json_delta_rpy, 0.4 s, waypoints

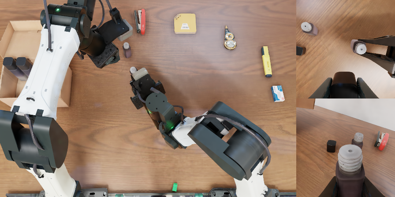R 374 67 84, 86 45 -23, 49 -86 14, 23. L 390 129 191, 14 -38 -91, -80 -59 12, 26. Camera 22 30 886, 33 0 -95, 0 -100 0

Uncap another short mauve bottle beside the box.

{"right": {"position": {"x": 33.0, "y": 21.0, "z": -5.2}, "rotation": {"roll": 6.1, "pitch": -0.6, "yaw": -0.7}, "grip": 0.00}, "left": {"position": {"x": 25.5, "y": 32.6, "z": -32.6}, "rotation": {"roll": 0.9, "pitch": -2.1, "yaw": -1.8}, "grip": 0.00}}
